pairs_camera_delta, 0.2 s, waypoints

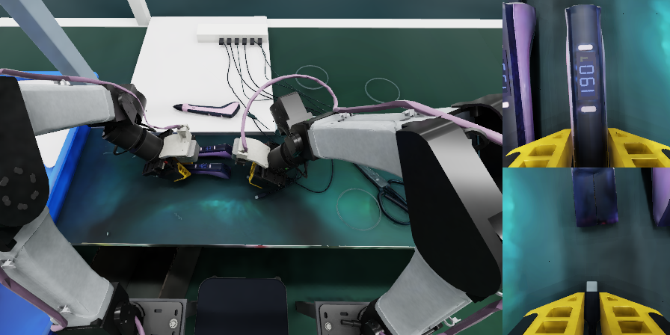R 7 21 602, -56 36 75, 13 -85 50, 10. L -157 1 601, 58 42 69, -7 88 -48, 23. Camera 563, 0 -45 -89

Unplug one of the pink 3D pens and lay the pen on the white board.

R: position x=+8 y=-6 z=-3 rotation rx=+1.9 ry=-0.9 rz=-0.4 grip=-10 | L: position x=-5 y=-7 z=-10 rotation rx=+0.6 ry=+0.6 rz=+0.7 grip=-23
